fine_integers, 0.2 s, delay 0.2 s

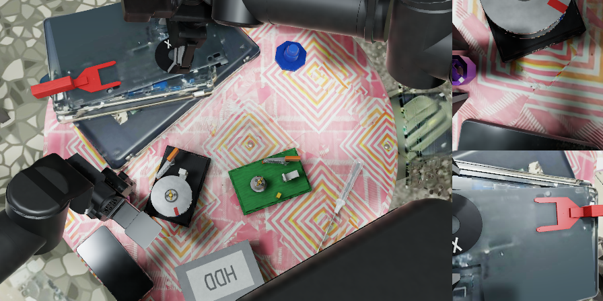R 548 -24 91, 12 42 -90, 97 -26 0, 98. L 331 194 21, 0 0 -100, -42 91 0, 48. Camera 153 42 910, 19 -9 -98, -44 -90 0
54775,-2431,9081,-22374,-17246,-5164,9777,33054,19380,2098,-6774,30658,-3,4848

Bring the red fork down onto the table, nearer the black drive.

54830,-2796,9099,-22422,-17220,-5169,9816,33006,19408,2230,-6761,30634,-43,5028
